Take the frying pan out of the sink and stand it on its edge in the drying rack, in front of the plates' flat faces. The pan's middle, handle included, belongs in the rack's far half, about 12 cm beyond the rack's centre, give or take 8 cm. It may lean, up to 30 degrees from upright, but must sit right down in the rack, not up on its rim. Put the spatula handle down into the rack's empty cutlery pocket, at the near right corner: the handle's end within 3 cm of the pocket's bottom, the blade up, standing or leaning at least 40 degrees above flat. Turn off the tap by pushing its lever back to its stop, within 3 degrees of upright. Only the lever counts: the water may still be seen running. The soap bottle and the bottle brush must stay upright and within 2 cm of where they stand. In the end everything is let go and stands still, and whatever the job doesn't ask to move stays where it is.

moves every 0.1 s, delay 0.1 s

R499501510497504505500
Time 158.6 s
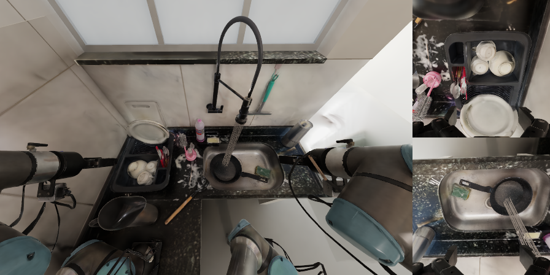C554 R585610301501588547400501501088 L399610298499589546400500497088

R497503519493509510500
R495505533489515517492
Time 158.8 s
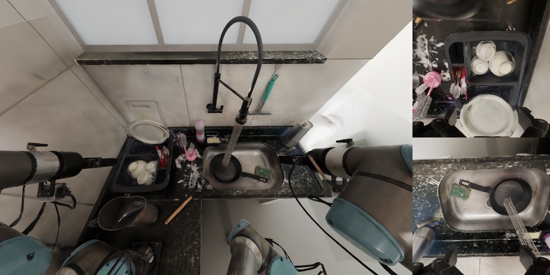C554 R585610302501588547400500502088 L399610298499589546400500497088

R493507545485521522492
R491508555481525527486
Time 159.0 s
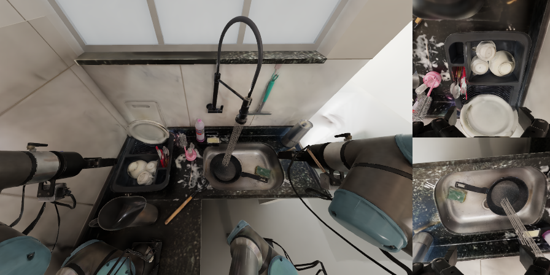C554 R584610305498590543400494508088 L399610298499589546400500497088

R490509563478529531486
R489510567477531533487
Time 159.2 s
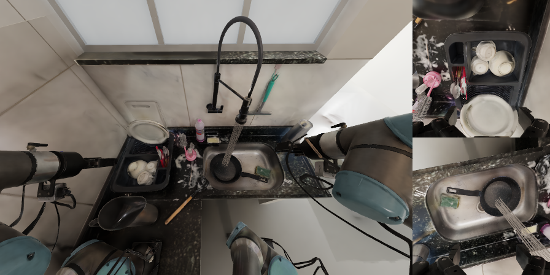C554 R583611311492593537403484518080 L399610298499589546400500497088

R489510570476532534488
R488510571475532535488
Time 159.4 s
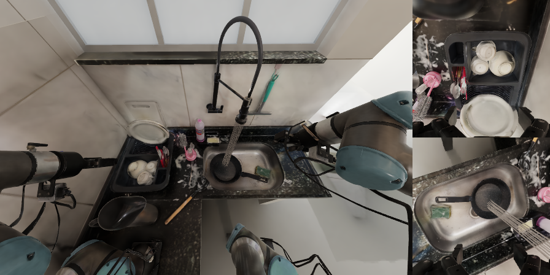C554 R582612319483594529409473532074 L399610298499589546400500497088

R488510572475532535488
R488510572475532536488
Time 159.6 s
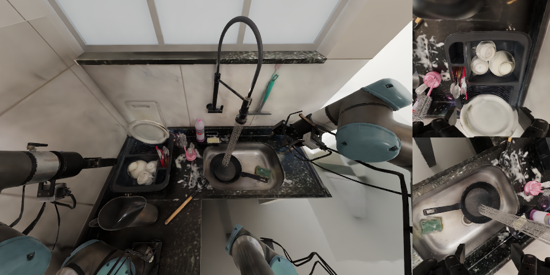C554 R581613328473593523419465547067 L399610298499589546400500497088

R488510572475532536489
R488509573475533536488
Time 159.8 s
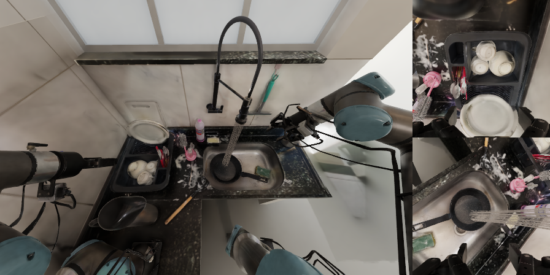C554 R579614336462591518432459561062 L399610298499589546400500497088

R489509573475533536488
R488509573475533535488
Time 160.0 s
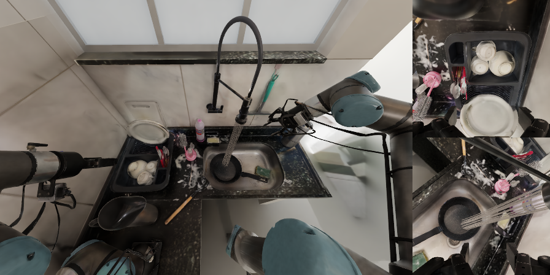C554 R578616345451586514447457574056 L399610298499589546400500497088

R487509573476532535488
R480508569477531534489
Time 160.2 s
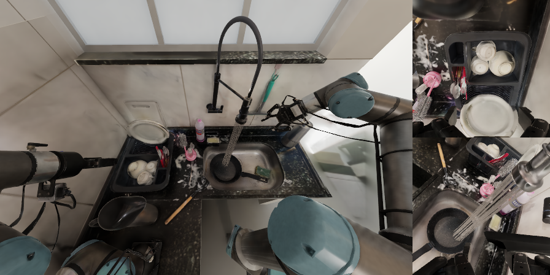C554 R576617354440579513465459584050 L399610298499589546400500497088

R472507565478529532490
R457507557479527530495
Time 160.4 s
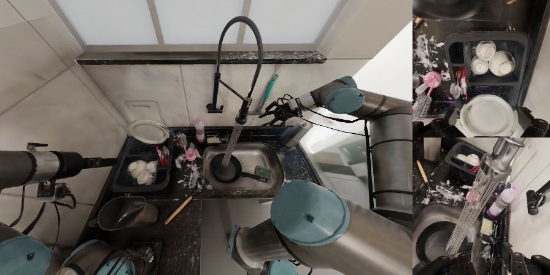C554 R574618362431571514482464592044 L399610298499589546400500497088

R444506551481525527500
R430505544483522525500
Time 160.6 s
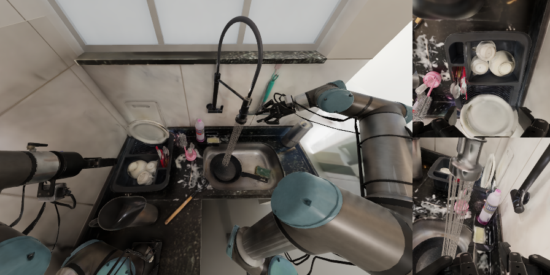C554 R569618369425564517497471596040 L399610298499589546400500497088

R420506538484520523500
R416505534486518521500
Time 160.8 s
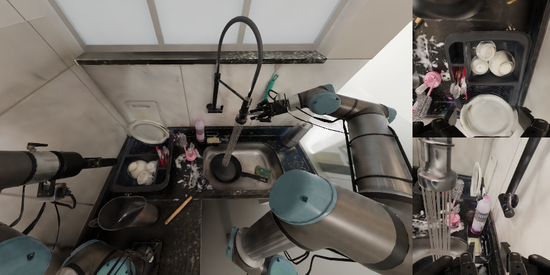C554 R561619375420557520509478597040 L399610298499589546400500497088

R415505530486517520500
R422503525488515517500
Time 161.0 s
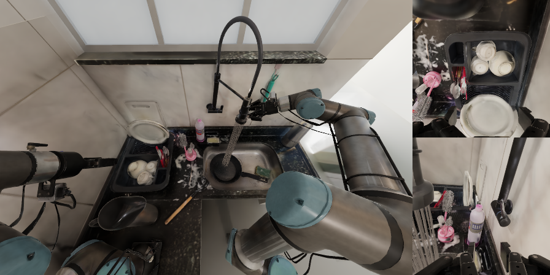C554 R551620379417551523519486597040 L399610298499589546400500497088

R430501521490513515500
R450501514493509511500
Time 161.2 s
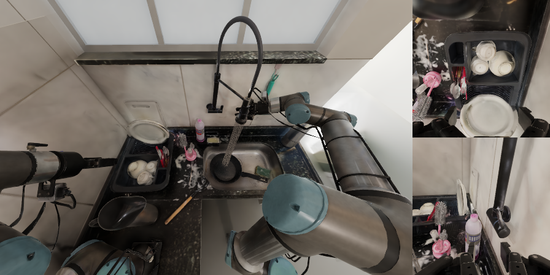C554 R542621383415546526526493596040 L399610298499589546400500497088

R467500508496506507500
R481499504498503504500
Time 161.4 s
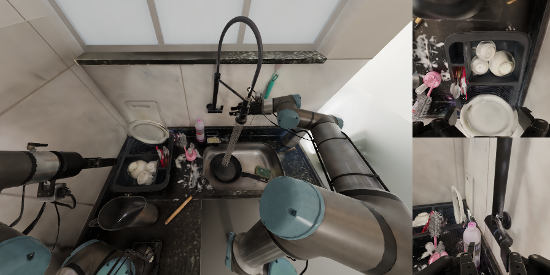C554 R535621385414543529531498595040 L399610298499589546400500497088

R490499502499502502500
R495499500
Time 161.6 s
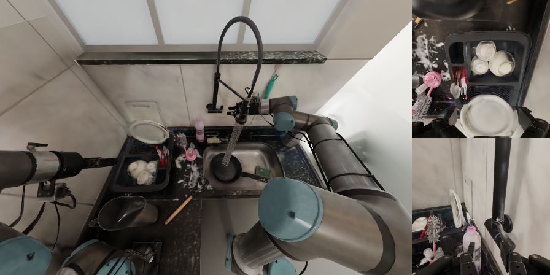C554 R532621385414541530532499595040 L399610298499589546400500497088

R498499500
hold
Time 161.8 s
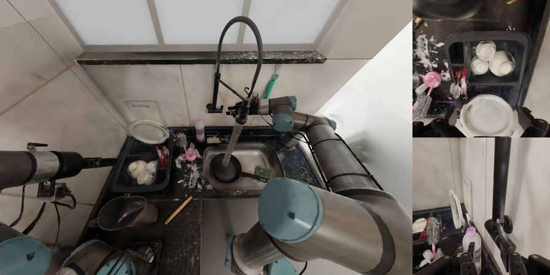C554 R532621386414541530533500594040 L399610298499589546400500497088

hold
hold
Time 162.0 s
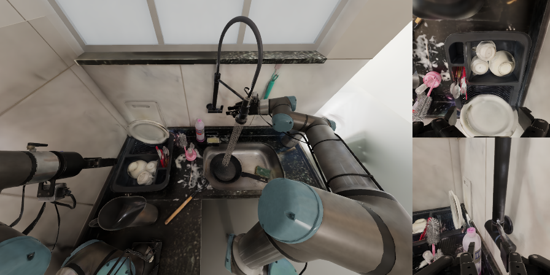C554 R531621386414541530533500594040 L399610298499589546400500497088

R491499499
R482499499
R472499500
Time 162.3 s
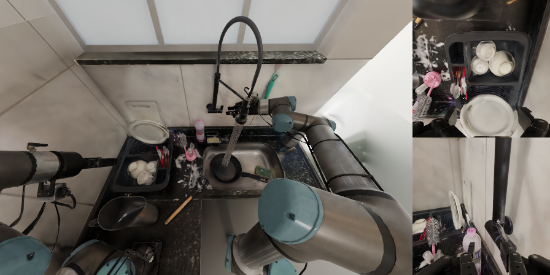C554 R531620385414541530533500594040 L399610298499589546400500497088

R465498502
R469499507
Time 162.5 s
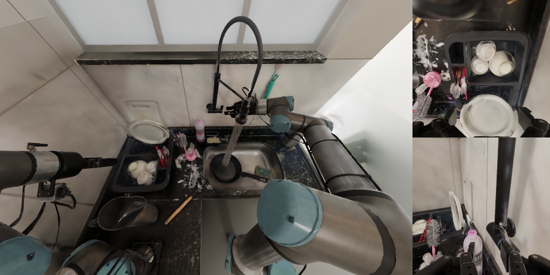C554 R528620385414541530533500594040 L399610298499589546400500497088

R474499511
R483501515
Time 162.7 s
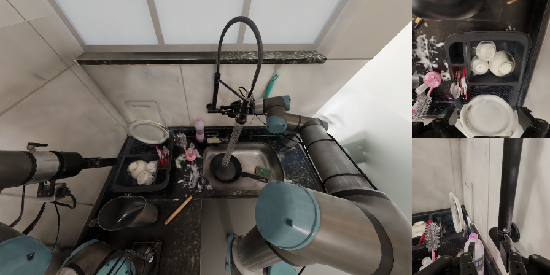C554 R523620386414541530533500594040 L399610298499589546400500497088

R490502518
R495501517
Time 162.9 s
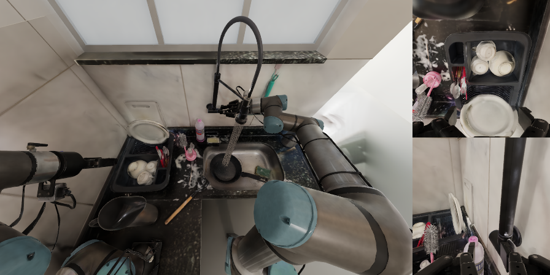C554 R521620387414541530533500594040 L399610298499589546400500497088

R497501516
R499501513
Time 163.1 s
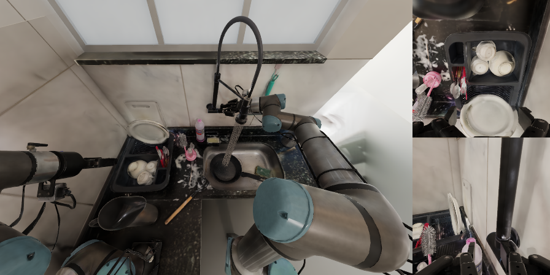C554 R520620389414541530533500594040 L399610298499589546400500497088

R500502511
R500502508
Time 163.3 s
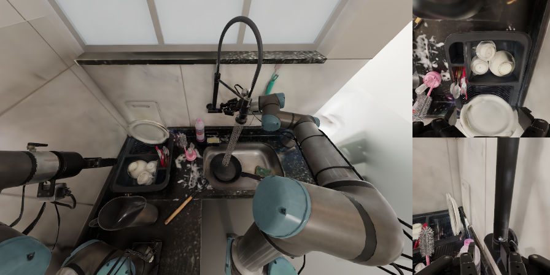C554 R520619391414541530533500594040 L399610298499589546400500497088

R501502507
R501502505
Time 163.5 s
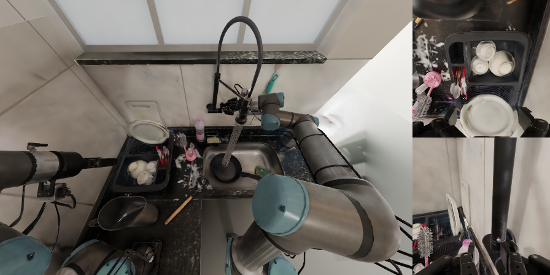C554 R520619392414541530533500594040 L399610298499589546400500497088

R501502504
R501502503
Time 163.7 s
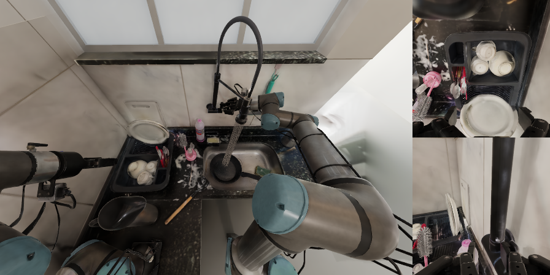C554 R520619392414541530533500594040 L399610298499589546400500497088

R501502502
R501502502
R501502502
R501502502
R501502502
R501502502
R501502502
R501502502
R501502502
R501502502
R508503498
R516503494
R533507489
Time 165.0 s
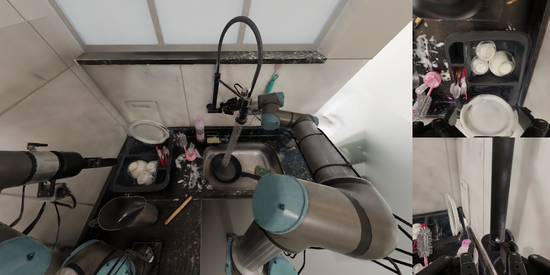C554 R520620392414541530533500594040 L399610298499589546400500497088

R547509484
R562516479499500499500
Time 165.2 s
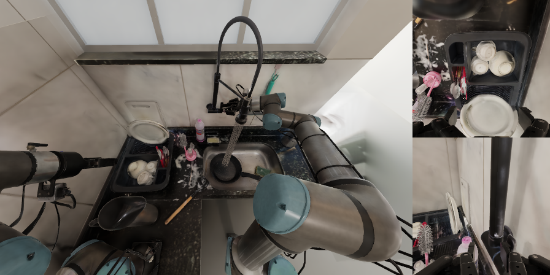C554 R523620391414541530533500594040 L399610298499589546400500497088

R574524476499500498500
R580535470498500496505
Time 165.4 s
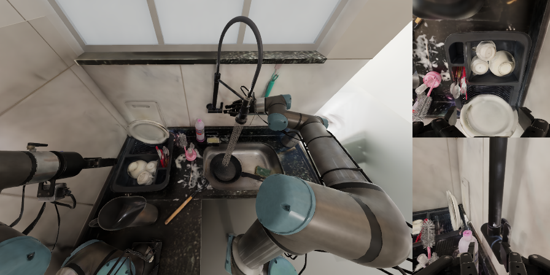C554 R530622389414541530533500594040 L399610298499589546400500497088

R583544465497500494505
R581553458496501492509
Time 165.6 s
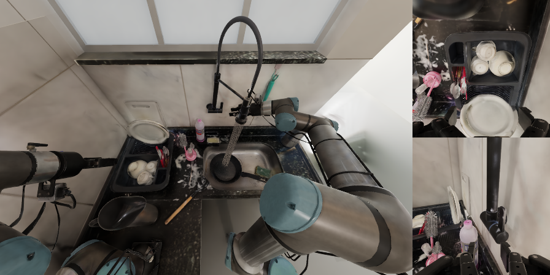C554 R539626386415542530533500594040 L399610298499589546400500497088

R578560454496501490509
R576564450496501489509
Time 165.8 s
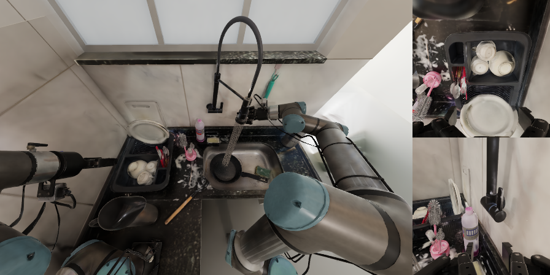C554 R549632382416546530533500594045 L399610298499589546400500497088

R574567449495501488509
R573568447495501488510
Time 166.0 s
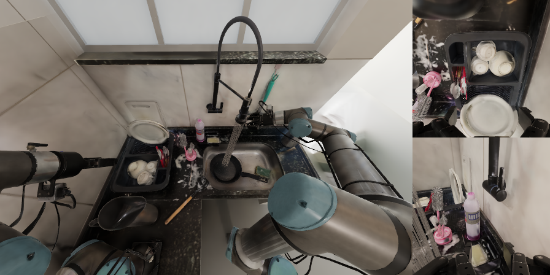C554 R559639376418550529534500594049 L399610298499589546400500497088

R572569447495501488509
R566572446495501488508
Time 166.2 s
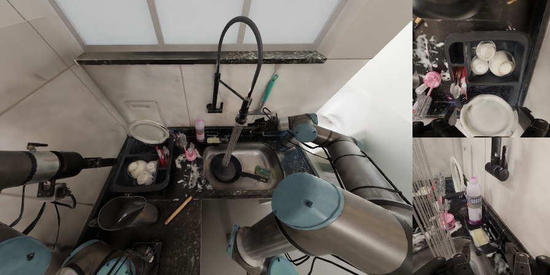C554 R567647370421554529534500594054 L399610298499589546400500497088

R559574445496501489508
R547578442496501490500
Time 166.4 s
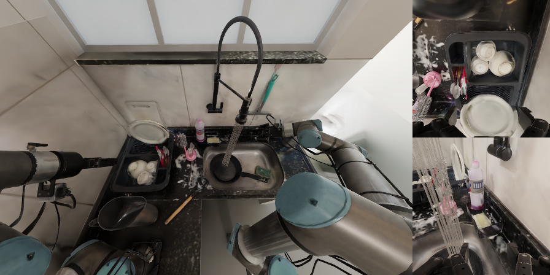C554 R576656364424559528535500594058 L399610298499589546400500497088

R537582440496501491500
R527585438497501492500
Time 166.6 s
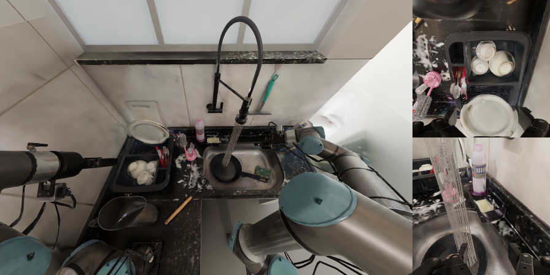C554 R582665357427563527535500594061 L399610298499589546400500497088

R519588436497501492500
R514590435497501492500
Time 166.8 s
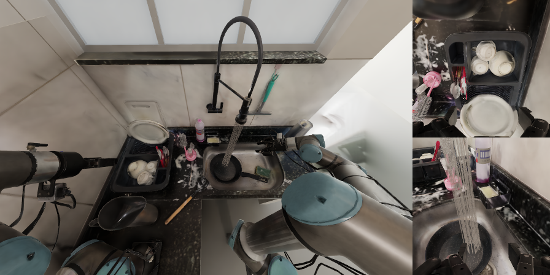C554 R586675350429565527536500593062 L399610298499589546400500497088

R511590434497501493500
R509588436497501493500
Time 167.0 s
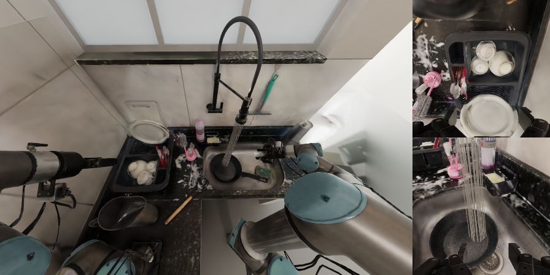C554 R588686342432568527536500593062 L399610298499589546400500497088

R508586438497501494500
R506576445497500494500
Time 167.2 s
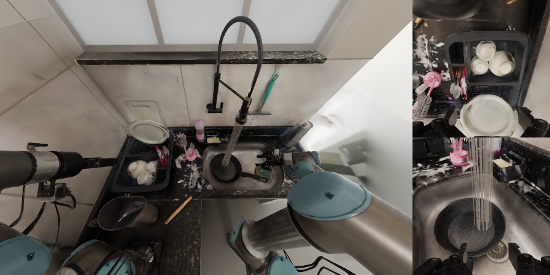C554 R589697335434570526537500593062 L399610298499589546400500497088

R505568451498500495500
R504548465498500496500
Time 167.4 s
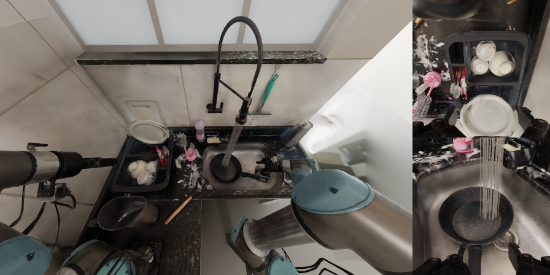C554 R590706328436572526537500593062 L399610298499589546400500497088

R502531477
R501518487
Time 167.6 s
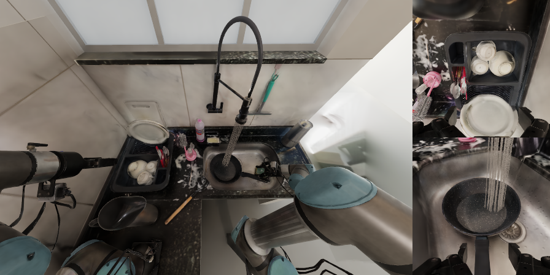C554 R591713323437574525537500593062 L399610298499589546400500497088

R501509493
R501505497
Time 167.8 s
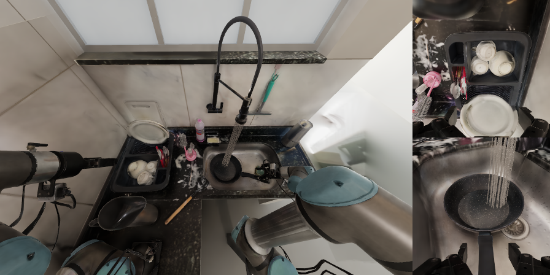C554 R591715321438574525537500593062 L399610298499589546400500497088

R501503498
R501502499
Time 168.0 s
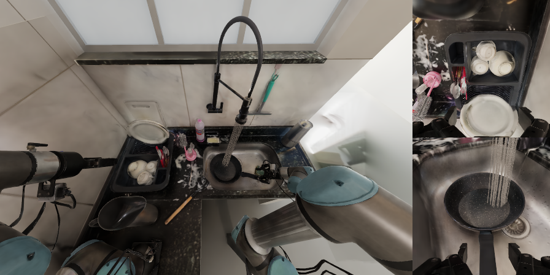C554 R591716321438575525537500593062 L399610298499589546400500497088

hold
hold
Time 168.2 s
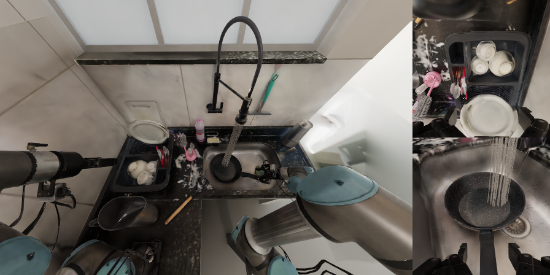C554 R591716321438575525537500593062 L399610298499589546400500497088

hold
hold
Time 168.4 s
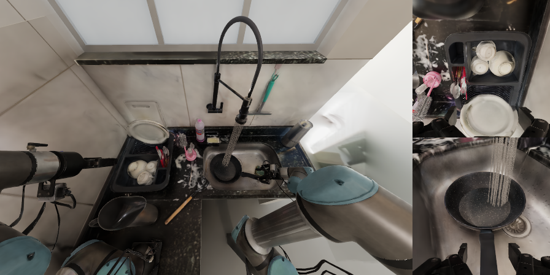C554 R591716321438575525537500593062 L399610298499589546400500497088

hold
R494508504
R489518508
R483533511501499500500
R479546513
